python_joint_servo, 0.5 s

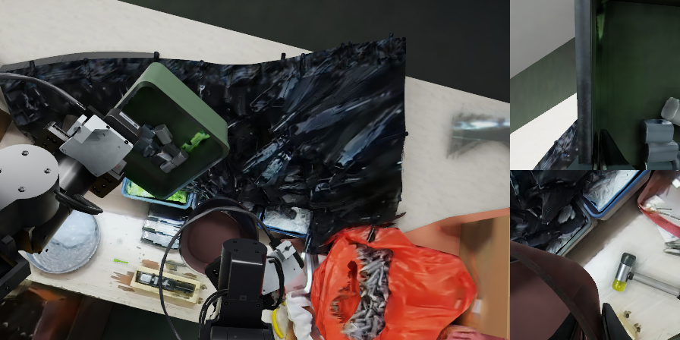R joints 7 90 79 -53 6 51, 378 -199 195, 45 -5 -89, -64 -71 -29, 14. L joints -25 108 114 -30 -13 19, 518 25 374, 90 -18 -40, -34 -85 -39, 3. Camera 348 -131 890, 27 -8 -96, 19 -97 13
right.servo_j([0.124, 1.572, 1.385, -0.924, 0.101, 0.893])
right.gripper.move(0.014)
left.servo_j([-0.443, 1.885, 1.991, -0.527, -0.227, 0.340])
left.gripper.move(0.003)

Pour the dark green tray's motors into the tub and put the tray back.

right.servo_j([0.304, 1.625, 1.486, -0.968, 0.137, 0.994])
right.gripper.move(0.008)
left.servo_j([-0.443, 1.835, 1.945, -0.506, -0.281, 0.332])
left.gripper.move(0.000)
